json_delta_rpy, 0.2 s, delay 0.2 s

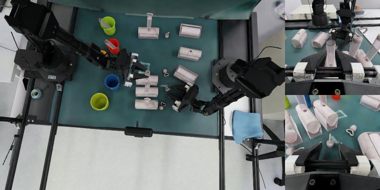R -102 -146 22, 46 80 -37, 87 -50 1, 42. L -57 -17 128, -11 -98 -19, -99 11 1, 18. Camera -315 -9 901, 20 1 -98, 8 -100 1

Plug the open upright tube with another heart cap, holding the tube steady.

{"right": {"position": {"x": 2.5, "y": 1.8, "z": -0.8}, "grip": 0.66}, "left": {"grip": 0.00}}
